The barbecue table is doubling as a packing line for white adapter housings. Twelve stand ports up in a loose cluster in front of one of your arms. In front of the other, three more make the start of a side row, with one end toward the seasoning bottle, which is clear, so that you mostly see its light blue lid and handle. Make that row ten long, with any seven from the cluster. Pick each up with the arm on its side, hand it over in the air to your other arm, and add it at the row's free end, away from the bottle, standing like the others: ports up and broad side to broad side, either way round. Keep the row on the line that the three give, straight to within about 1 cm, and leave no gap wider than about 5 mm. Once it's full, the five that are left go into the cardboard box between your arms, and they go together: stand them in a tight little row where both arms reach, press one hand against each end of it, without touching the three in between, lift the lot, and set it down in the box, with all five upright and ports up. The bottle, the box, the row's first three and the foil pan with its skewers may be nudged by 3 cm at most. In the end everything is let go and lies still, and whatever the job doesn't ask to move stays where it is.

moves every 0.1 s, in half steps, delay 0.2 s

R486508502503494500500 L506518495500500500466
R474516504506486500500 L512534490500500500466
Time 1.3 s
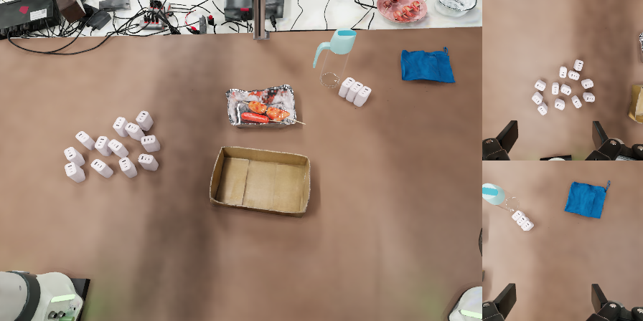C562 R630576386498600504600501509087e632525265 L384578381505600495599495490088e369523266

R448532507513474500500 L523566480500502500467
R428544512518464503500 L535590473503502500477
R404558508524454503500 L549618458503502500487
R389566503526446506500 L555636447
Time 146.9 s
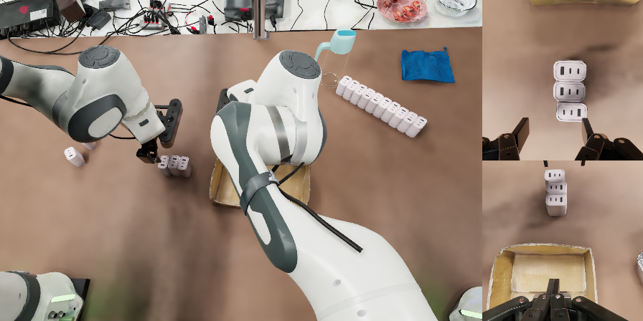C562 R487662338467594506517500599000e555583224 L429673352500600502489502401066e381528279

L338482517496436501500
L346486517496430498500
L351488517496428498500
L354490517496428498500
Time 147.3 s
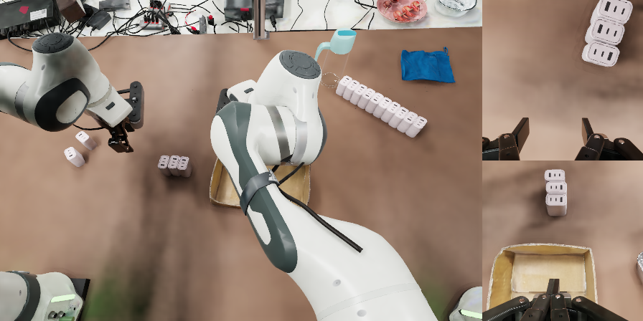C562 R487662338467594506517500599000e555583224 L406672359499600502518502402066e376526277

L357494517496428498500
L362496521497430497500
L381500521497436497500
L398506522496442495500
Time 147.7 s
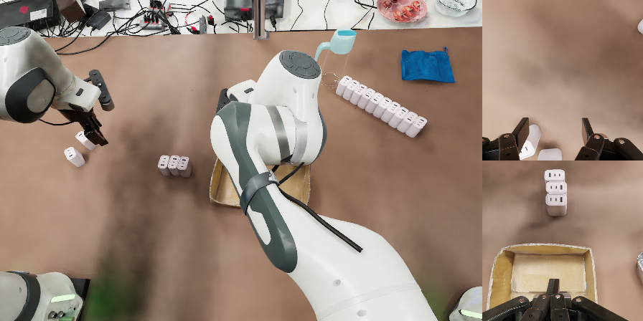C562 R487662338467594506517500599000e555583224 L385672364498600501548502412066e371526278

L425510517496454495500
L444510514496464495500
L471508506496478495500
L489502502496486495500
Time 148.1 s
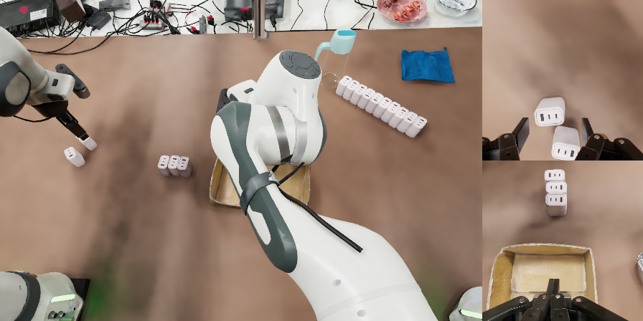C562 R487662338467594506517500599000e555583224 L366672369498600501574502432066e368527280

L500498497497492497500
L503496495497496497500
L503494492
L503494492
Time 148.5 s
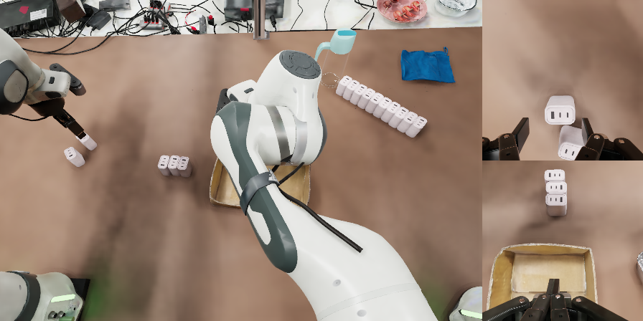C562 R487662338467594506517500599000e555583224 L363674370498600501578502438066e367528283

L503494492
L503494492
L502494493
L502494496
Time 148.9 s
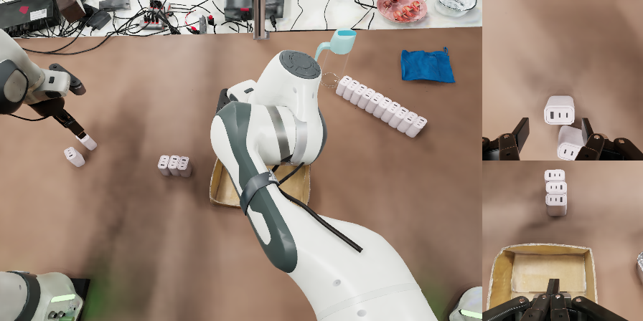C562 R487662338467594506517500599000e555583224 L363674370499600500579501439066e367528283

L502494496
L500494497
L500496497
hold
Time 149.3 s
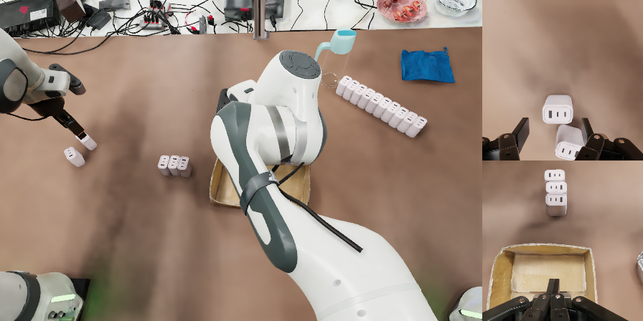C562 R487662338467594506517500599000e555583224 L363673369499600499579500439066e367528283

hold
hold
hold
hold
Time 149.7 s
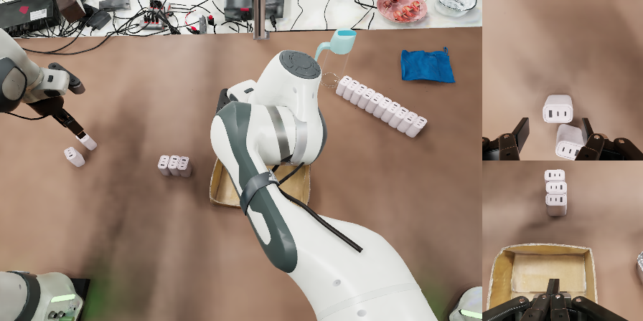C562 R487662338467594506517500599000e555583224 L363673369499600500579500439066e367528282

hold
hold
hold
hold
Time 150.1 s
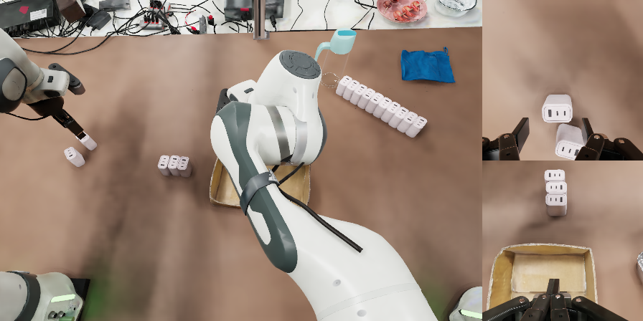C562 R487662338467594506517500599000e555583224 L363673369500600499579500438066e367528282

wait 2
L501512502
L504526502
L505548503
L507566508
L505572512
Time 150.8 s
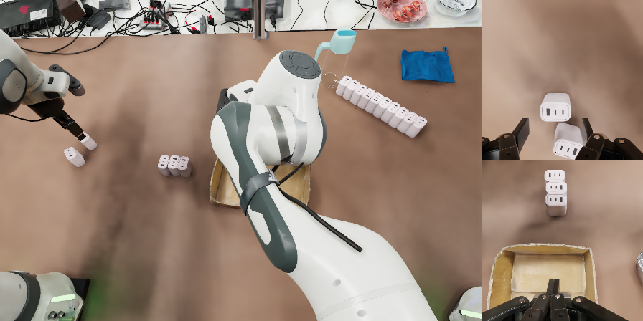C562 R487662338467594506517500599000e555583224 L363674368500600499579500438066e367528283

L503570513
L503552516
L502534517
L501520520
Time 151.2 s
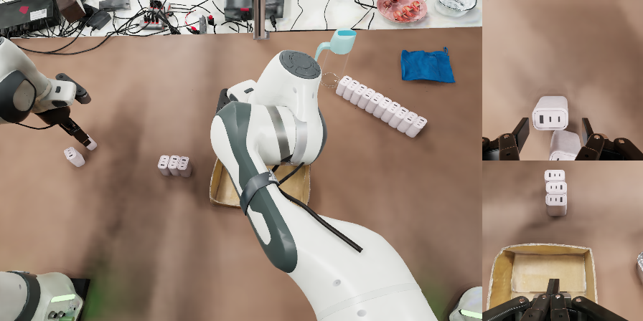C562 R487662338467594506517500599000e555583224 L364681367500600498579499438066e367530287

L501514520
L503512521
L501512520
L502514517
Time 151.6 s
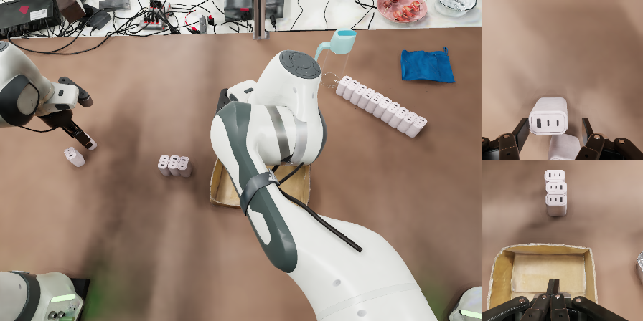C562 R487662338467594506517500599000e555583224 L364683367500600498579499438066e367531289

L500512513
L501510507500498500460
L501504504500498500460
L501500502500498500460
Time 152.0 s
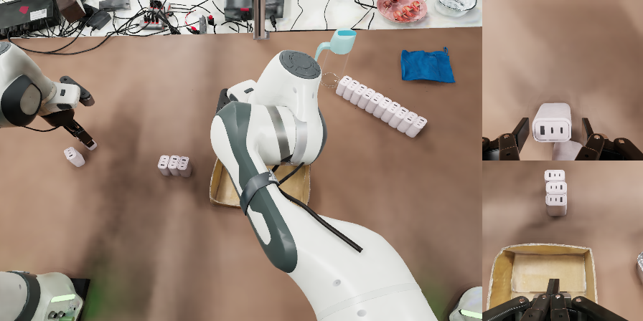C562 R487662338467594506517500599000e555583224 L364685369500600500579500438065e367532291

L502496499500498500460
L500496497500498500460
L500496497500498500460
L500478497500500500460
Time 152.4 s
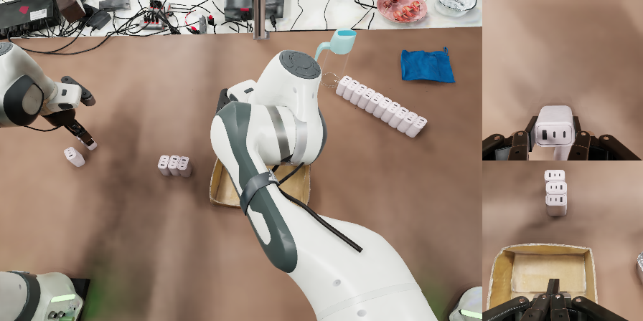C562 R487662338467594506517500599000e555583224 L364685370500600500579500438044e367532292

L500458497
L506436495500504500490
L511418488498510501490
L541422470497528500490
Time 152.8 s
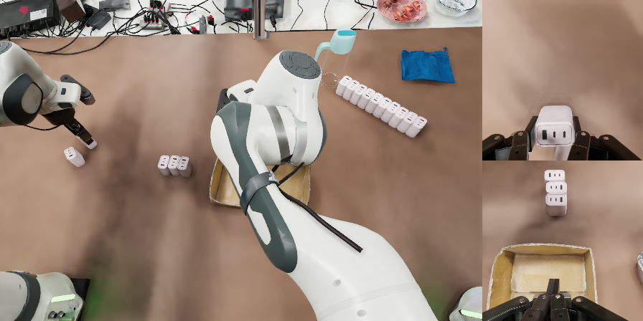C562 R487662338467594506517500599000e555583224 L364684371500600501579501438044e367532291

L569430457496546501490
L598454439496560501490
L615474428495570504490
L621490423495574504490
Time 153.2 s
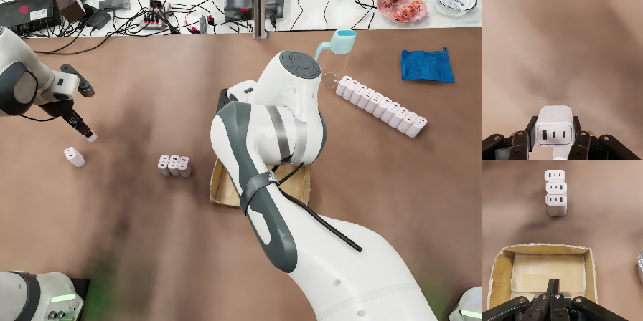C562 R487662338467594506517500599000e555583224 L371674371501600502570501429044e368528284

L621498423495576504490
L616504427498578504490
L613506432498578504490
L610510437501578504490
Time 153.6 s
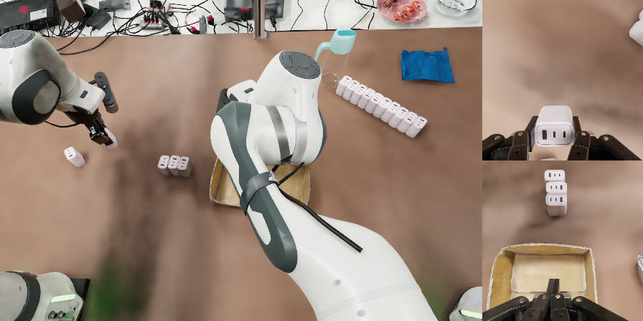C562 R487662338467594506517500599000e555583224 L389673363501600500546500411044e372527279

L609514443503576503490
L597520451503568503490
L586526455503562503490
L566532467501542502490
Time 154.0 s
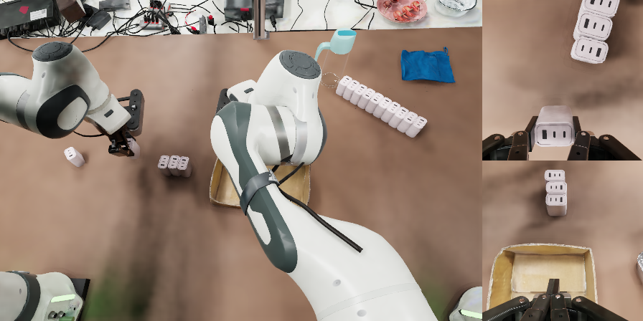C562 R487662338467594506517500599000e555583224 L411675354501600499506499400044e376527278

L552534474500526503490
L527526485500514503490
L512516495500508503490
L504508502
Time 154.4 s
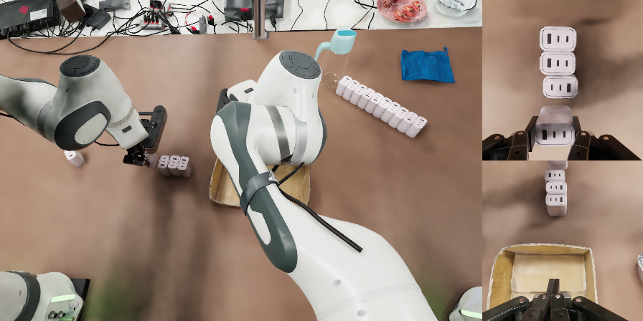C562 R487662338467594506517500599000e555583224 L422679348500600500486500401044e379528280

L500504503
hold
hold
hold
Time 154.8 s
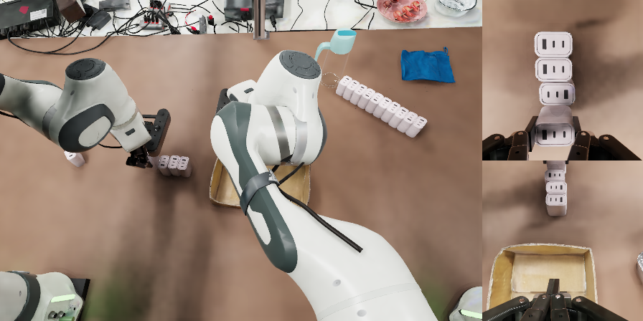C562 R487662338467594506517500599000e555583224 L423680347500600499484499401044e380528281

hold
hold
hold
hold
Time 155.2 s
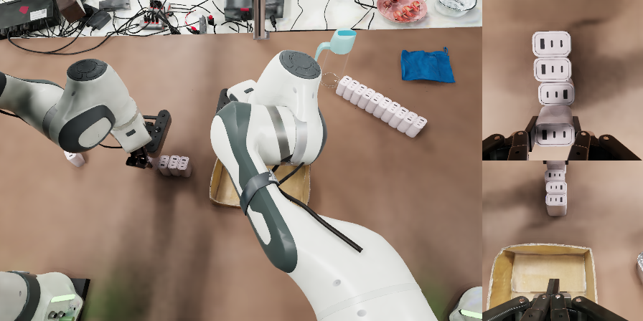C562 R487662338467594506517500599000e555583224 L423680347500600500483499402044e380528281

hold
hold
hold
hold
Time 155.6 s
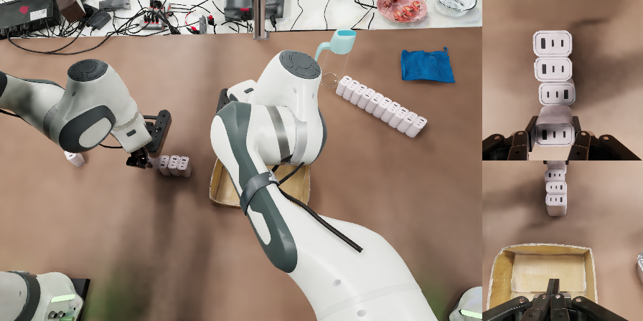C562 R487662338467594506517500599000e555583224 L423680348499600500483500401044e380528281

L509510498500500497490
L515520495499502493490
L520528493498502491490
L523532490498502491490
L521524490496502493490
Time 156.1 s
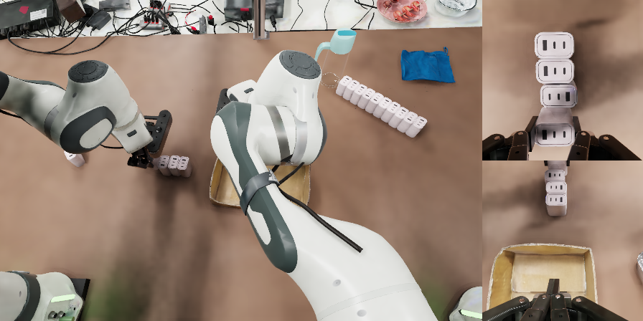C562 R487662338467594506517500599000e555583224 L424681348500600500483500401044e381529282

L516516491498502494490
L513506494
L509502495
L509500495
